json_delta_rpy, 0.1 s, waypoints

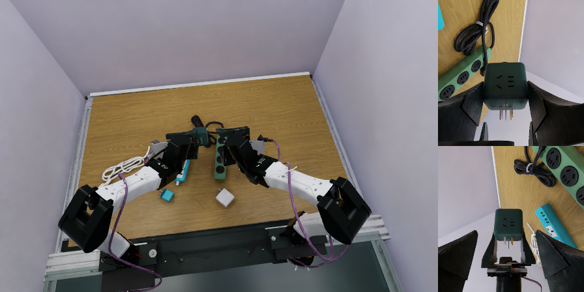R 342 -70 178, 85 17 -50, -51 -1 -86, 83. L 376 31 153, 85 -15 -51, 52 1 86, 57. Camera -129 -28 998, 48 -3 -88, -11 -99 -2

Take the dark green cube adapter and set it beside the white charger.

{"right": {"position": {"x": 12.4, "y": 23.8, "z": -10.7}, "rotation": {"roll": -0.1, "pitch": 0.2, "yaw": 0.2}}, "left": {"position": {"x": -0.2, "y": 0.3, "z": 0.1}, "rotation": {"roll": -0.3, "pitch": 0.1, "yaw": 0.1}, "grip": 0.19}}
